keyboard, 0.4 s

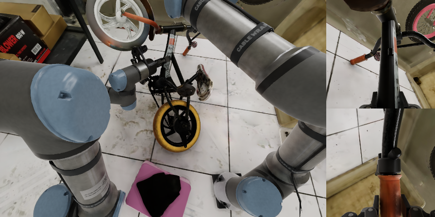R 336 366 671, 76 57 31, 7 -55 83, 33. L 27 513 539, 65 30 70, 65 -70 -31, 32. Camera 741, 1 90 44, 100 -2 0

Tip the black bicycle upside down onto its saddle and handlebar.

R> d33 f19 s3 j5 x32 L> d22 r12 s2 j5 x32
